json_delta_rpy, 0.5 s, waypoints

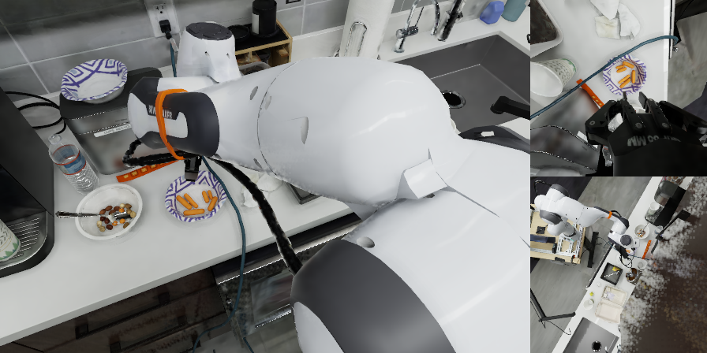R 612 -92 145, 15 19 -97, -75 66 2, 33. Camera 166 107 758, 42 -41 -81, -69 -72 0

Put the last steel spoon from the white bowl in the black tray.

{"arm": {"position": {"x": 108.9, "y": 181.1, "z": -23.6}, "rotation": {"roll": -1.9, "pitch": 0.9, "yaw": 10.9}}}
